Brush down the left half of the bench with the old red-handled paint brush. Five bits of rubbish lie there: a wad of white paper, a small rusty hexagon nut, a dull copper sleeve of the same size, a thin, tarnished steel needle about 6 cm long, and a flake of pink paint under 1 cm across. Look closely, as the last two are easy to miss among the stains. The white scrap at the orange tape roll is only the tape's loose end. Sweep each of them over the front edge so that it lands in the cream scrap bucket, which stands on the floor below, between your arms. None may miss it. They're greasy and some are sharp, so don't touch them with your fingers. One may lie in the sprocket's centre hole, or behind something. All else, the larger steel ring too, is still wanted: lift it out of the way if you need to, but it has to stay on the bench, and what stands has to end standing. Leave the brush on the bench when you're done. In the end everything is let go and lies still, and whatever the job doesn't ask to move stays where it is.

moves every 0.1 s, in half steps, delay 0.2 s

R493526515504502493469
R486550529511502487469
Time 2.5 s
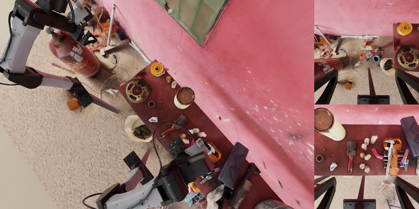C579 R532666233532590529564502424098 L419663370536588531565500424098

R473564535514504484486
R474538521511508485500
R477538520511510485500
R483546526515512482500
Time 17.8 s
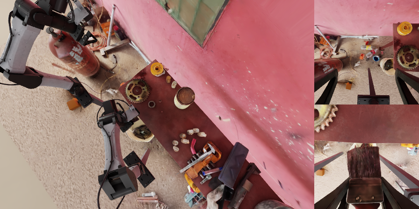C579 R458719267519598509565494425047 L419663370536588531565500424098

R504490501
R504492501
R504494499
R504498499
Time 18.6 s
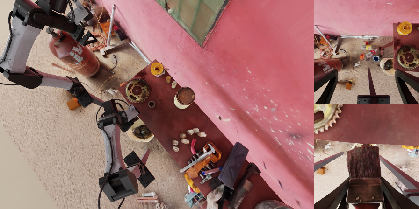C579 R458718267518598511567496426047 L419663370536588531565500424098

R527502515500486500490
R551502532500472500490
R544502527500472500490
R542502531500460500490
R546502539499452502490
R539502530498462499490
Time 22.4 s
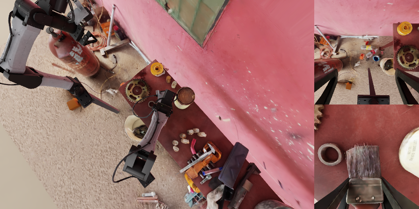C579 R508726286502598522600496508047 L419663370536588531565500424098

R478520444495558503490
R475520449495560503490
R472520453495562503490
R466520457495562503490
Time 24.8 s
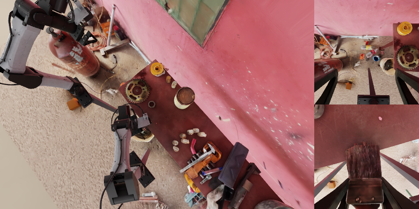C579 R470727260521597507539498408047 L419663370536588531565500424098

R490434499504508501490
R487460521511504504490
R489492507
R492502499
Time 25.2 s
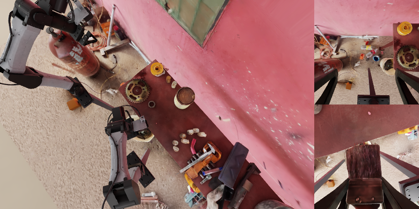C579 R468719256521598504537496407047 L419663370536588531565500424098

R491502501
R491502501
R493502502
R495500503
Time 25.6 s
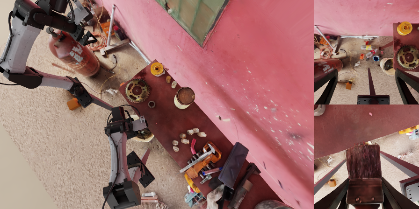C579 R468718256521598505537497407047 L419663370536588531565500424098

hold
hold
R500504500
hold
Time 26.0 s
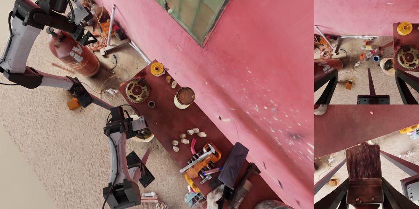C579 R467718257520598505536497407047 L419663370536588531565500424098

hold
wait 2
R530502506500504500490
R559502513500510500490
R582502519500514500490
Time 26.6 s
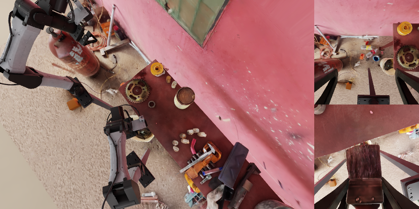C579 R467718257520598504536497407047 L419663370536588531565500424098

R566500518501508498490
R565500522501504498490
R574500525503506499490
R589500525503510499490
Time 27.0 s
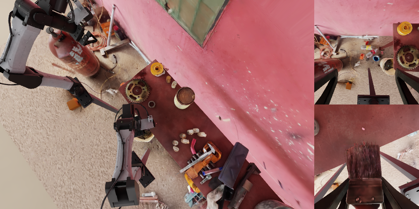C579 R477719258521598501527495404047 L419663370536588531565500424098

R570500519
R554526516501502498490
R547550516501500498490
R546564507498502499490
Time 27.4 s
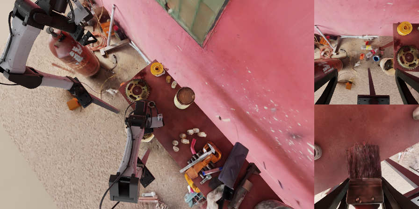C579 R489719262521598501520496402047 L419663370536588531565500424098

R528564486491500501490
R512556477491498501490
R499536478494498500490
R495522477494498500490
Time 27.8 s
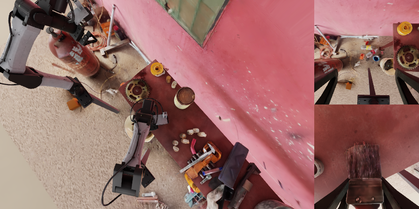C579 R495726266521598503518499402047 L419663370536588531565500424098

R484518472493500502490
R475516468493500502490
R459516465493500502490
R447514463494500504490
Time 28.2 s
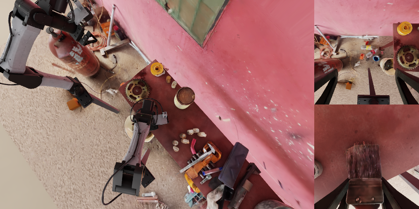C579 R494727266523597503519498402047 L419663370536588531565500424098

R441514463496502505490
R441514463496504505490
R441512463496506505490
R443512462496506505490
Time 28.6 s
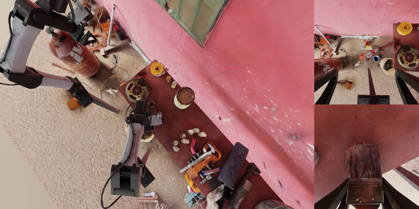C579 R487728264524597503521498402047 L419663370536588531565500424098

R443512462498506506490
R445512463498506506490
R445512463496506505490
R447512463497508503490
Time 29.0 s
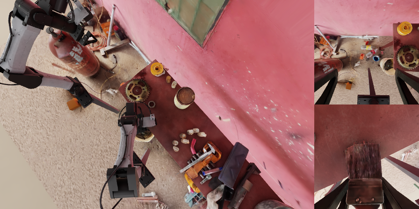C579 R478728262523597503522498402047 L419663370536588531565500424098

R447514463497508503490
R447516463497508503490
R468472468497508503490
R486428472495508503490
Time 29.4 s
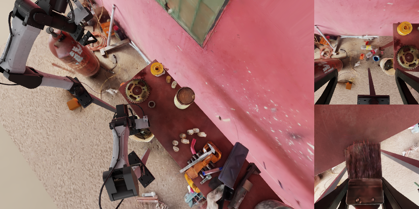C579 R469728260523597503522498402047 L419663370536588531565500424098

R497430495503506503490
R494452519515504505490
R498484506509502503490
R501494498
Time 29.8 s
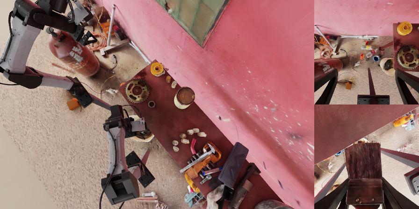C579 R466721256522598498519494402047 L419663370536588531565500424098

R501494498
R501494498
R501494496
R501498496
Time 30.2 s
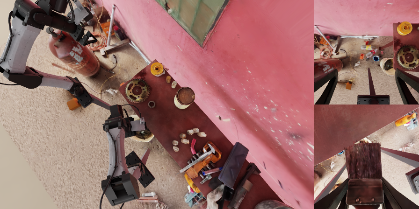C579 R466720257521598500519496402047 L419663370536588531565500424098

R501502496
R502504494
R502504494
R502506494
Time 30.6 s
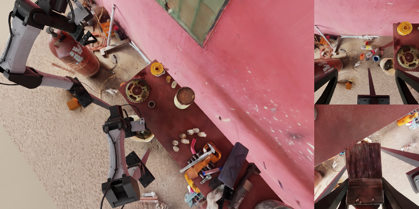C579 R466719257521598502519498402047 L419663370536588531565500424098

R501504496
R501502496
hold
hold
L517520487499508502468
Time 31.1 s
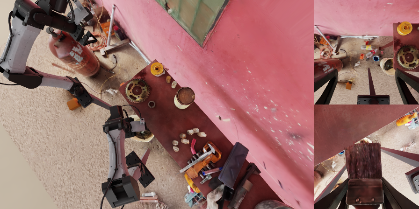C579 R466719256521598501519497402047 L419663370536588531565500424098

L535542472498518506468
L545556460497524508486
L544556456497526508500
L542554455500526506500
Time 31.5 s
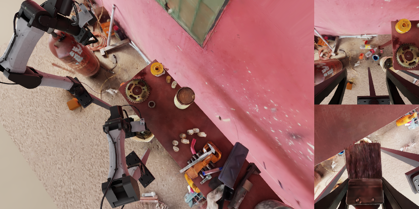C579 R466719256521598501519497402047 L423667368536589527560500420067

L542552457500524506500
L542554455500524506500
L544554458499524508500
L542556457499526508500
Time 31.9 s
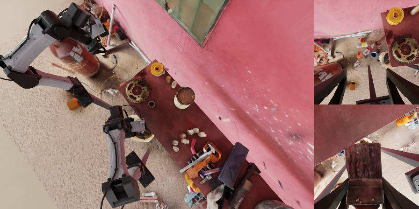C579 R466719256521598501519497402047 L431677360537591520548500412067

L543560460499526510500
L546568458498526512500
L546568458498526512500
L546568458498528512500
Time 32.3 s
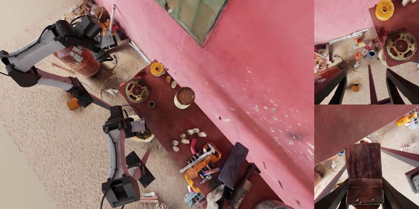C579 R466719256521598501519497402047 L439686353536592514535500406067

L546568458498528512500
L544568458499528510500
L544570458498530512500
L541570459498530512500
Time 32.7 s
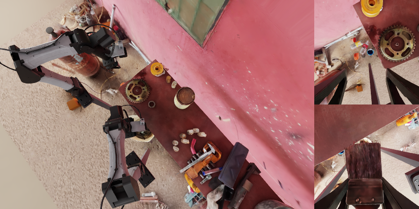C579 R466719256521598501519497402047 L447696347534594507521500402067

L543570460496530511500
L540574463497522508500
L539576465498516506500
L533574465498510506500
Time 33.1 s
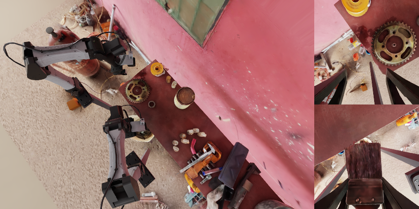C579 R466719256521598501519497402047 L455706342530595503508500400067

L520556473498506506500
L515548480
L516542484
L514544484
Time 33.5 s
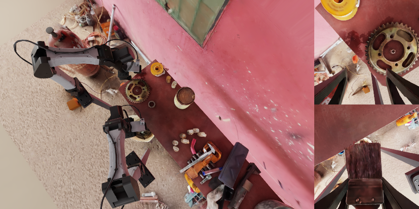C579 R466719256521598501519497402047 L462716337530596501501500400067

L507542485
L506536487
L506532489
L504530489
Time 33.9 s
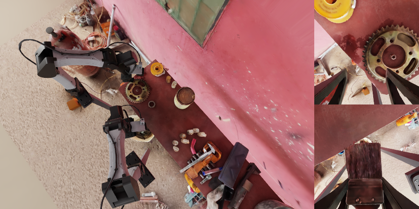C579 R466719256521598501519497402047 L464721336530595500501500400067

L501530490
L503530491
L503530491
L499524491
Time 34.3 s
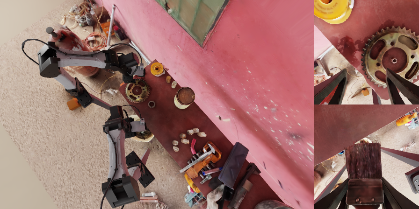C579 R466719256521598501519497402047 L466723335530595500501500400067

L496518492
L496514492
L496514492
L496514492
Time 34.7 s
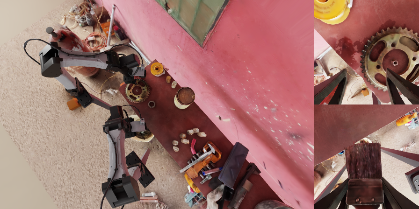C579 R466719256521598501519497402047 L467725335529596500501499400067

L496514492
L496512494
L499508497
hold
hold
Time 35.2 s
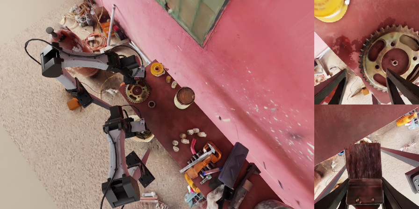C579 R466719256521598501519497402047 L466726334528596500501499400067

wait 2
L503516497
L506528494
L503536491
L499532491
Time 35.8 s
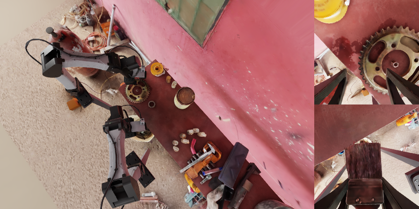C579 R466719256521598501519497402047 L467728334529596500501500400067

L499520496
L501516498
L500516500
L498518499
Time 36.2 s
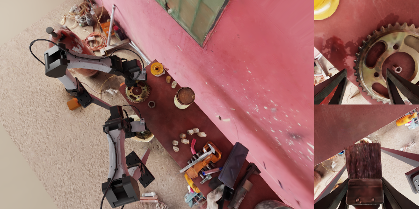C579 R466719256521598501519497402047 L468733333528596500501500400067

L498518499
L498518499
L498512499
L498506499
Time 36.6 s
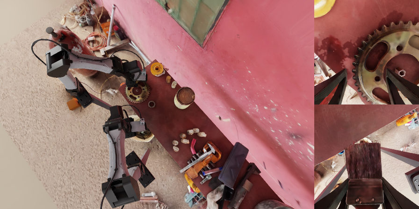C579 R466719256521598501519497402047 L468736333528596500501500400067

hold
hold
hold
L500500500498500499460
L500500500498500499460
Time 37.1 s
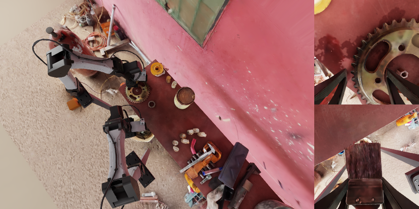C579 R466719256521598501519497402047 L467737333528596500501500400067

L499500502500500500460
L499498502500500500460
L499498502500500500460
hold
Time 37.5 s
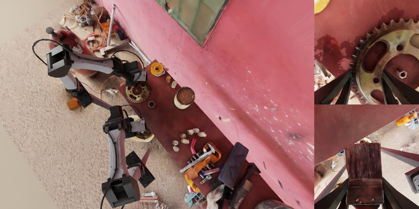C579 R466719256521598501519497402047 L467737332528596499501499400051

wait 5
L501478503
L502458501
L506458502
L514460503501500492490
L518462502501500490490
L518462502501500490490
